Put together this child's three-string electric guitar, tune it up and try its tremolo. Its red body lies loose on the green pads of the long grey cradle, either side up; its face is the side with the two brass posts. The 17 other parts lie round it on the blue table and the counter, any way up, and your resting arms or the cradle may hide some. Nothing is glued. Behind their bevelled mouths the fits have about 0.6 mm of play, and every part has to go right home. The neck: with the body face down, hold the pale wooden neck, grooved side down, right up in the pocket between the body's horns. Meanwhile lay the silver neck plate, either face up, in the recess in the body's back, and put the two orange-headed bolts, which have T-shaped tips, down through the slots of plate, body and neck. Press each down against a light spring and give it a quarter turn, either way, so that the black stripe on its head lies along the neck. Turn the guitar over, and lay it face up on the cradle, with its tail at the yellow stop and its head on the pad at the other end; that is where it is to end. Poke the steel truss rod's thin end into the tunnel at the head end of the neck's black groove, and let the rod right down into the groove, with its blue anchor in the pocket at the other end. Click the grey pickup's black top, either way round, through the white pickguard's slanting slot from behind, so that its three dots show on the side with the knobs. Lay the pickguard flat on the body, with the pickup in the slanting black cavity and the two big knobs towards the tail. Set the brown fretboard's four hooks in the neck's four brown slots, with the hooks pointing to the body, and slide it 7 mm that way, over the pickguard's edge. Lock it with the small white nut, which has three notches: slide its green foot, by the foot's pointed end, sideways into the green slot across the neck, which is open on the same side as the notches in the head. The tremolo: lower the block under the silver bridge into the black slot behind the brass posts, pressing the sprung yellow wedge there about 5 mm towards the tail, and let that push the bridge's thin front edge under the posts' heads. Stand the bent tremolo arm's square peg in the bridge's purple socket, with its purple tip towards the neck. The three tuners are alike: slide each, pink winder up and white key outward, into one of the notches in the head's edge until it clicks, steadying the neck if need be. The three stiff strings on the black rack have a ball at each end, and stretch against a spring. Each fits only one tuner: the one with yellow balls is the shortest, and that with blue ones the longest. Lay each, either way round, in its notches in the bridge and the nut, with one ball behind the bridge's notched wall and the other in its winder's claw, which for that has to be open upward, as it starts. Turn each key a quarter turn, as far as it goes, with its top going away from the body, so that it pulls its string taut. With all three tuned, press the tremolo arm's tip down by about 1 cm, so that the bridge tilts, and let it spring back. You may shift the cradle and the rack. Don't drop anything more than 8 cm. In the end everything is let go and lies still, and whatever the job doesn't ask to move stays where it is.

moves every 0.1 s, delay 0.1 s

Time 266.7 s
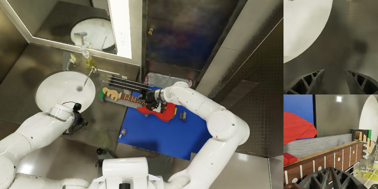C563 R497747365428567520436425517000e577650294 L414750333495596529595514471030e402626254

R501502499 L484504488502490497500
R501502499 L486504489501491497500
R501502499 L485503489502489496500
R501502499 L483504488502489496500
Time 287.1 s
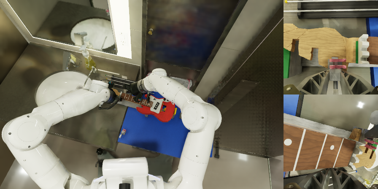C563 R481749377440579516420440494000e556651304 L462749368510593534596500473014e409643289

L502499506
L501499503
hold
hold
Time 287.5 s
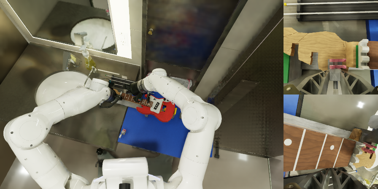C563 R481749377440579516420440494000e556651304 L462749370510593534596500472014e410643290

hold
R499500499 L501499501500502501490
R499500498 L500499502500503501490
R499500498 L500500503501503500490
R499501497 L500500502
R499501497
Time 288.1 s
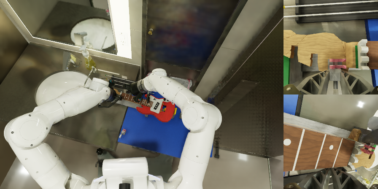C563 R481748377440578516420440494000e556651304 L462749370510593534595501469014e410644290

R499501497
R499501497
R499501497
R499501497
R499501497
R499501497
R499501498
R499501498
R499501498
R499501498
R499501498
R499501498
R499501498
R499501498 L500500501500501500514
R499501498 L500500501500501500510
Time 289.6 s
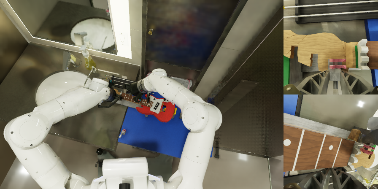C563 R481748377440578517420440494000e556651304 L462749370511593534595501468014e409644290

R499501498 L500500500500500500507
L500502497
L500502497
L500501498
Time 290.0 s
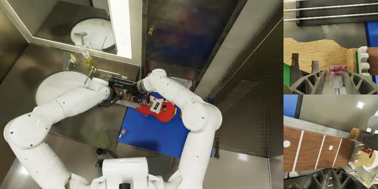C563 R480748376440578516420440494000e556651304 L462749371511593535595501468023e409644290

L500501498
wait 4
L500500500499500500506
L500500500500500500506
hold
hold
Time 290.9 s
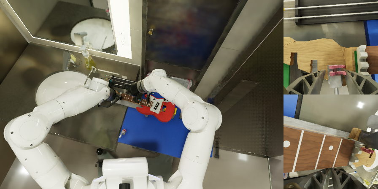C563 R480749376440578516420440494000e556651304 L463749371511593534595501468028e409644290

hold
hold
L498489496
L497478491
L505480481504502499500
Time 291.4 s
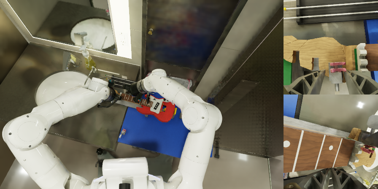C563 R480749376440578516420440494000e556651304 L462746369511593535595501468028e408643288

L513488472508503498500
L515494468507504498500
L514499467505504499500
L514503466504504500500
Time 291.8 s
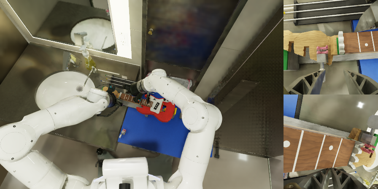C563 R480749376440578516420440494000e556651304 L466741360514589543594502465028e403639280

L515506463503504500500e488503492
L510503476502503500500e490505496
L509507476499503500500
L508510471497502501500
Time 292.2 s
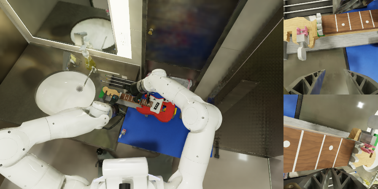C563 R480749376440578516420440494000e556651304 L470742349515587546592504461028e400639277

L509512464495503502500
L506506478497502501500
L505508478496502501500
L505512471493502502500
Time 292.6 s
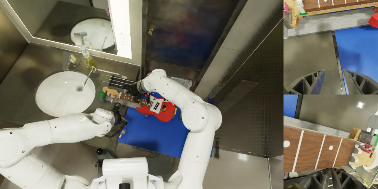C563 R480749376440578516420440494000e556651304 L473746338515590541591503459028e400639277

L506514467492503503500e502505508
L504509478495502502500e499507507
L505508481495501501500
L504508482495501501500
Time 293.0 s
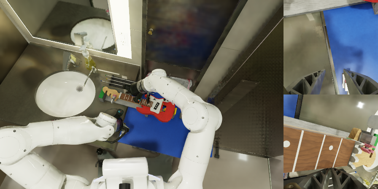C563 R480749376440578516420440494000e556651304 L475750328513594532590502457028e401639279

L503508483496502501500
L502506486497501501500
L502505488497501501500
L502504490e497507505
